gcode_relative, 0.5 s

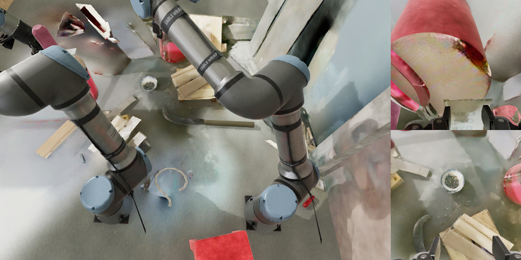R 617 135 393, 8 14 -99, 94 -35 3, 63. L 589 615 279, 18 -47 -86, 98 14 13, 39. Camera -178 -17 1019, 48 0 -87, 4 -100 2

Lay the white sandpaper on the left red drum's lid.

T1 G91 G1 X0.1 Y0.1 Z-0.4 A0.0 B0.0 C0.0 S63.4
T2 G91 G1 X0.3 Y-1.0 Z-18.2 A0.0 B-0.2 C0.0 S0.0
